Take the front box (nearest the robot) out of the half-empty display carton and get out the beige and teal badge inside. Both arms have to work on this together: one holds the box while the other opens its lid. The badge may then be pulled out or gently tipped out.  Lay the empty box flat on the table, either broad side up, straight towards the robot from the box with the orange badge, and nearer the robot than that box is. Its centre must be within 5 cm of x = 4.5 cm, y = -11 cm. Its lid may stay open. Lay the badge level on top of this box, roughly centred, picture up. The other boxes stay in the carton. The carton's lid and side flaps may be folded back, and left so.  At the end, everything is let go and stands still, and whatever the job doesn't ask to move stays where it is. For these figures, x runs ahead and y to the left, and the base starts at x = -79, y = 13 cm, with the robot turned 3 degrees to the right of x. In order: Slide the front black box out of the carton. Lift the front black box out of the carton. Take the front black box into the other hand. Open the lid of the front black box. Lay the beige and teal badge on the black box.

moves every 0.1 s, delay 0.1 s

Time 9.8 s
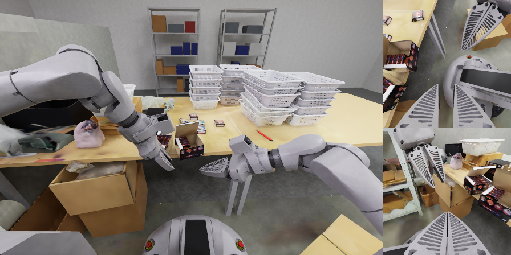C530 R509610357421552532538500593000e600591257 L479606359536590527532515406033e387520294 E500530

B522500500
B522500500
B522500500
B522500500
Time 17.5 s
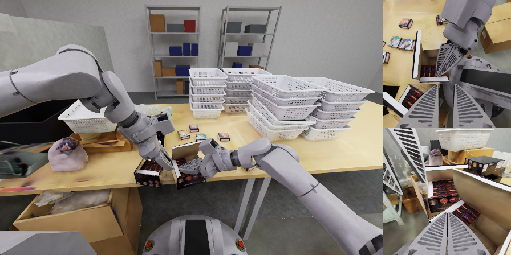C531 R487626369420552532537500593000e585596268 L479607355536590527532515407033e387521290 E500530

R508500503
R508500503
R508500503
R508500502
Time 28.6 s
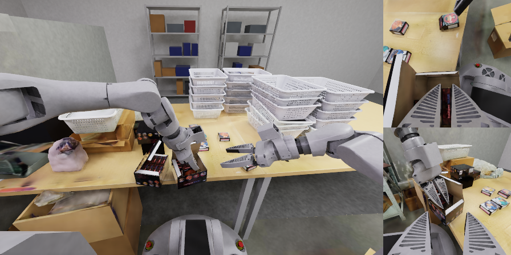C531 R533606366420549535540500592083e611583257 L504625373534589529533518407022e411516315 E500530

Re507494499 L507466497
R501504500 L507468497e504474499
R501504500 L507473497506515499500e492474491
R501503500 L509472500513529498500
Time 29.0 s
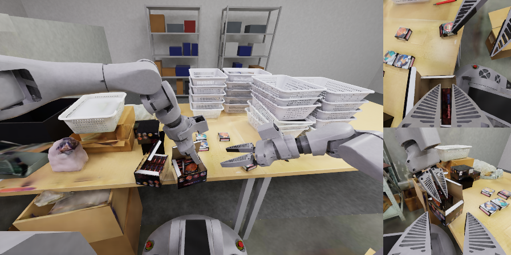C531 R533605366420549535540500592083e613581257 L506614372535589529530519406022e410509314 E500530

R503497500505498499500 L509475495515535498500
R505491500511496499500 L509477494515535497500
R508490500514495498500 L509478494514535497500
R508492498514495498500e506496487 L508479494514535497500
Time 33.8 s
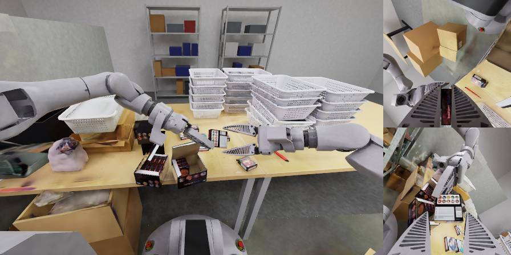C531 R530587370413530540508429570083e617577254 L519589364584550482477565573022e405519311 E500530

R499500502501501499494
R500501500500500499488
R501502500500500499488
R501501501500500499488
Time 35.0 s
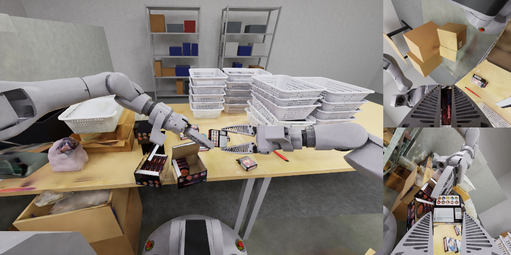C531 R529587370414531540508429570068e617577255 L519589364584550482477565573022e405519311 E500530

R501501501
hold
R501501501
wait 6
L500500500500500500528
L500500500500500500528
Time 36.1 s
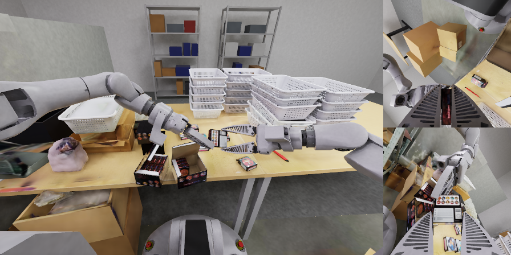C531 R529587370414531541508429570068e617577254 L519589365584551482477565573027e405519311 E500530

L500500500500500500517
hold
hold
hold
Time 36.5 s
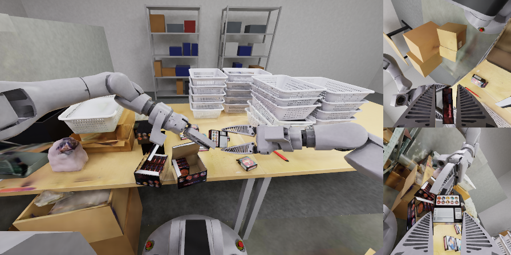C531 R530587370414531541507429570068e617577255 L519589365584551482477565573048e405519311 E500530

hold
L484490503500500500532
L468481506500500500532
R499501500498498504500 L476484508490483502517
R498503500497497508500 L494491506479467503500
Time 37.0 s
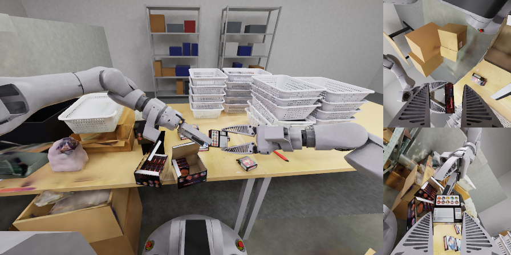C531 R530587370414531540508429570068e617577255 L513584366585550484475566571078e402517309 E500530

R498503502497496510500 L499499496472460503500e463503463
R498501502497496510500 L497502494467456504500e461499456
R498500504497497509500 L497499495463450504500e461495449
R497501503497497509500 L495500494458445505500e463493447
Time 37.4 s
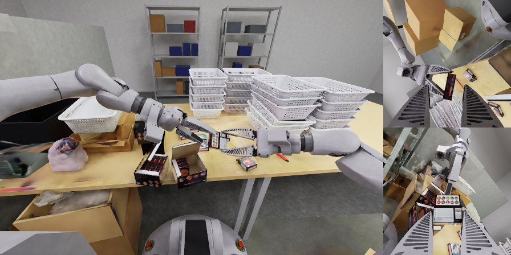C531 R529589370408521534513435575068e612582260 L516579369588547508454580538079e393517299 E500530

R497502502497496510500 L492504491454441505500e469491451
R497501503496496510500 L489510485450440506500e479488464
R497501504496497509500e491503515 L487517478449441506500e492486485
R497501503497497509500e493501515 L487520473448441505500e509482511
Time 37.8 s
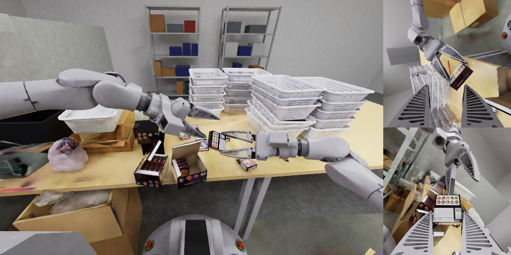C531 R528591370405512528516441579068e607585264 L517574373580551533449586490079e387515291 E500530

R499502503497497509500 L489521471450444505500e523480530
R500499504499498506500 L486527465456454506500e527482535
R498500503499498506500 L486529462454451508500e547481554
R498499501499498504500e500498507 L485528464464463508500e541485545
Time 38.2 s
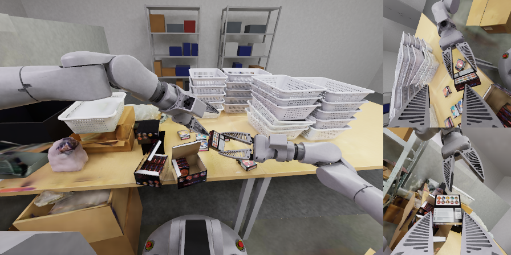C531 R528592371403503525519446582068e604586269 L518572374565562544467575443079e390511295 E500530

R497500501e505496503 L486526466474475508500e532489534
R502497503 L489520471484486507500e521493521
L497508487495496503500
L500501497
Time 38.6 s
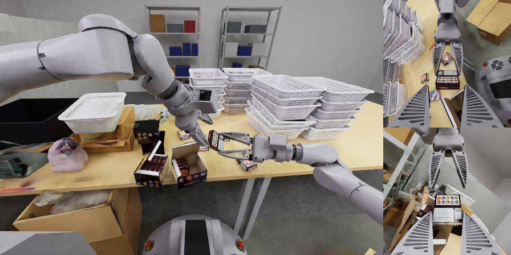C531 R527592371403501523519447583068e604585271 L514578366549577542482555418079e399508305 E500530

L500501497
L500501497
L500502498
L500502498
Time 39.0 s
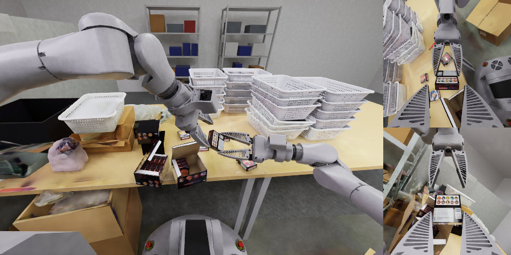C531 R527592371403501523519447583068e604585271 L514578365549577541482555418079e399508305 E500530

L500501498
L500501498
L500501498
L500501498
L500501498
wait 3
Re512491499
Re523481501
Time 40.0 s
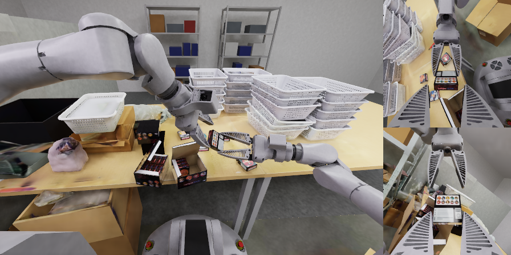C531 R527592371403501523519448583068e605584271 L514578365549577541482555418079e399508305 E500530

R504498502e528474504
R506496504e526471507
R506494504e524469510
R506491505e521468512
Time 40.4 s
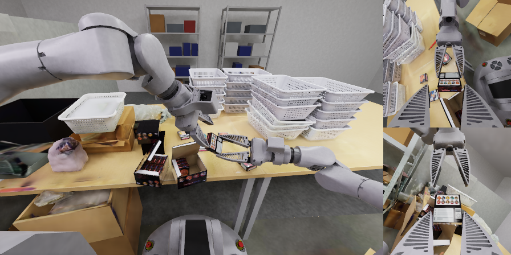C531 R526594370403501523519449584068e613575273 L514578365549577541482555418079e399508305 E500530

R505489506503501499500e517467515
R505487507503501500500e514467518
R504485508504501500500e510466521
R503483510504500500500e506467523
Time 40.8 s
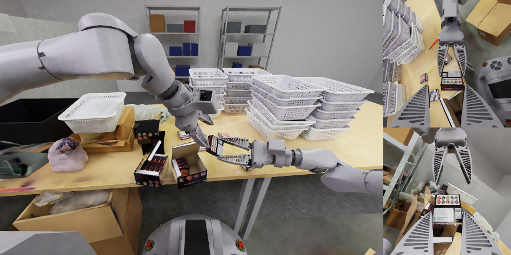C531 R527596369403502523519450585068e620563278 L514578365549577541482555418079e399508305 E500530

R501481511504500500500e503468526
R498482509505500500500e499468527
R497482508505499500500e498476522
R496483507504499501500
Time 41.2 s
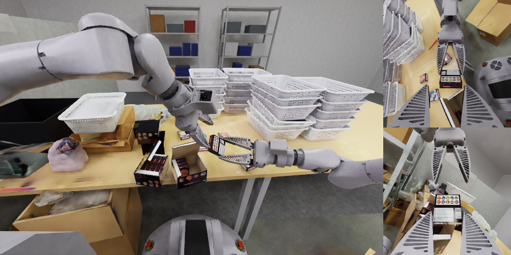C531 R528595370403502524520449584068e621552285 L514578365549577541482555418079e399508305 E500530

R496492503
R498500499
R498501498
R498501498
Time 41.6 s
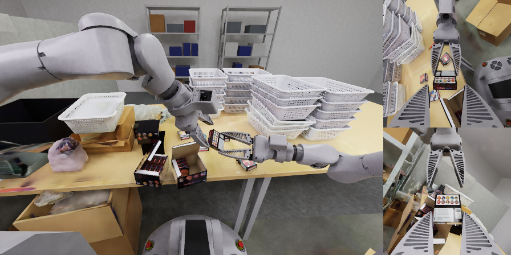C531 R528591372403500524520447582068e621550288 L514578365549577541482555418079e399508305 E500530

R498501498
R498501498
R498501498
R498501498
R498501498
R498501498
R499501498
R499501498
R499501499
R499501499 L503504504500500501500
R499502498 L505507507
R499501499 L506506509501500501500
R499501499 L505502507
R499501499 L505502505501501501495
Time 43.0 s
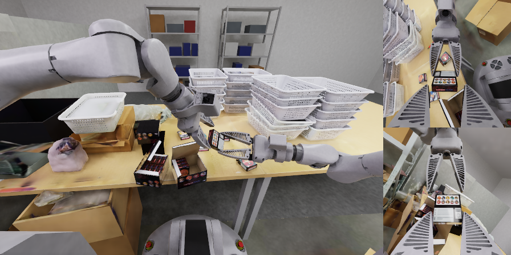C531 R528591372403500524520447582068e621550288 L516581366548578541481554418079e401509307 E500530

R499501498 L504503506501500501495e505495503
R499501498 L504503505
R500502499 L505502504
L505504503
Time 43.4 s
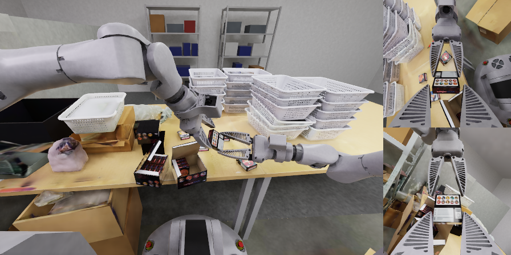C531 R527591372403500524520447582068e621550288 L517583368547578541481554418074e403508308 E500530

L504503503
L502501503500501499495
L502499503500501499495
L500500502500500500494e501496500
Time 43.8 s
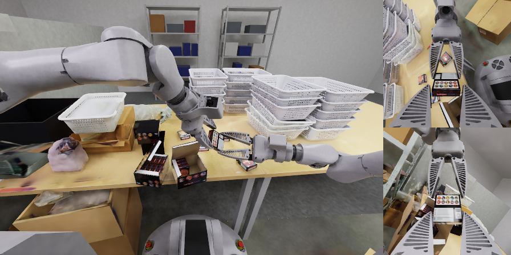C531 R527591372403501524520447582068e621550288 L518584368548578541481554418070e403508309 E500530

L500500501500500500494
L501498502501500500494
L501499501501500500494
L500499501500500500495
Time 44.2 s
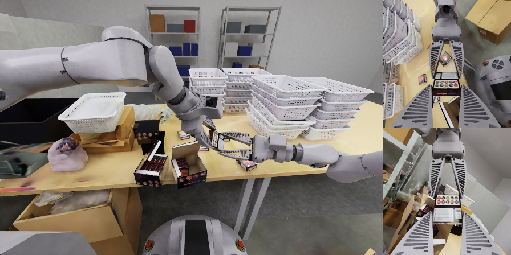C531 R527592372403501524520447582068e621550288 L518584368547578541481554418064e403508309 E500530

L500499501500500500495
L500499501500500500507
hold
hold
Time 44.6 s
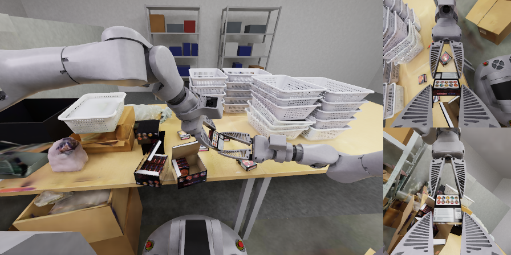C531 R527592372403501524520447582068e621550288 L518584368547578541481554418064e403508308 E500530

hold
L500499501499503496500
L499498501498506491500
L498499500498507489500
L498499500498507489500
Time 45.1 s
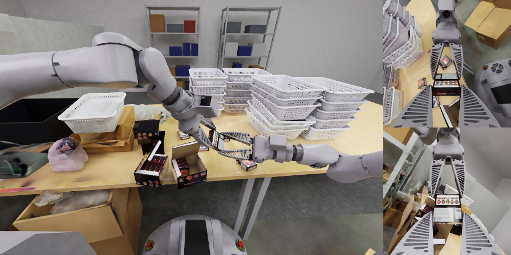C531 R528592372403501524520447582068e621550288 L518584368555575536481554418064e398510304 E500530

L498499500497507489500
L498499500497507488500
L497499500497507488500
L497500500498507489500
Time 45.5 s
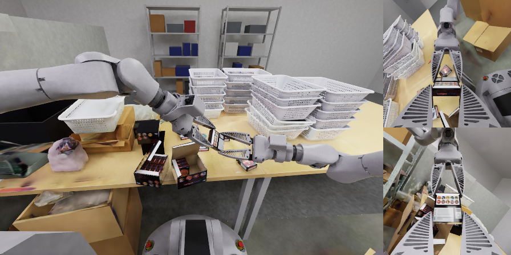C531 R528592372403501524520447582068e621550288 L518583368570566527481554418064e391515296 E500530

L497500501498507489500
L497500501497507489500
L497500501497507489500
L497500501497507489500
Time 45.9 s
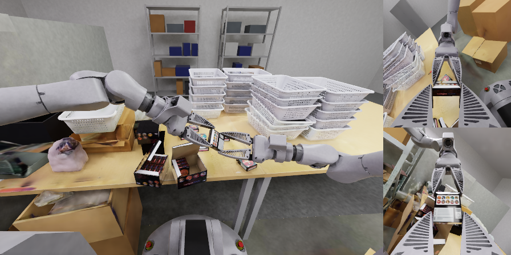C531 R528592372403501524520447582068e621550288 L517582368582555517481554418064e389520294 E500530

L497501501497507489500
L498501501497507489500
L498501501497507489500
L499501501497507488500
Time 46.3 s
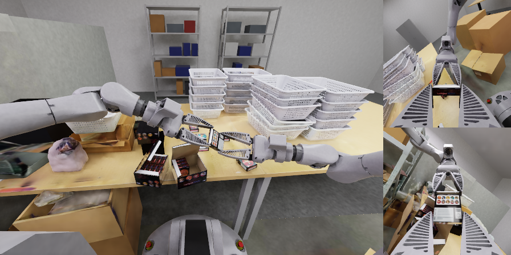C531 R528592372403501524520447582067e621550288 L516582368591541505480554418063e391527297 E500530

L499501501497507488500
L499502500497506489500
L500501501497507489500
L500501500497507489500
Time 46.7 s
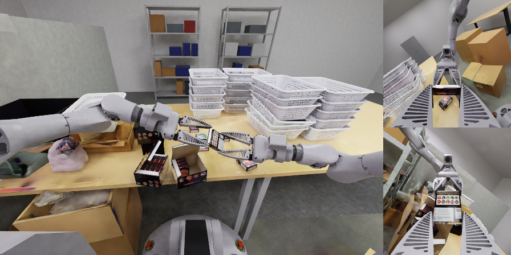C531 R528592372403501524520447582067e621550288 L515582368596527496481554418063e396533302 E500530

L501501500498504493515
L502501500499501498515
L502500499500501500509
hold
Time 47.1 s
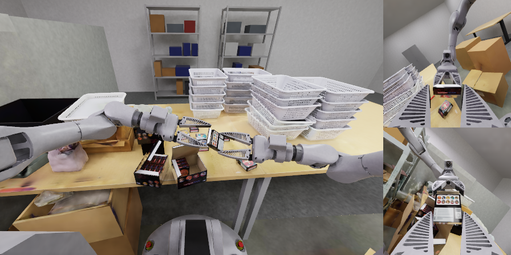C531 R527592372403501524520447582067e621550288 L515582368598520491481554418076e402539306 E500530

hold
hold
L502497497501497504500
L504495496502494509500
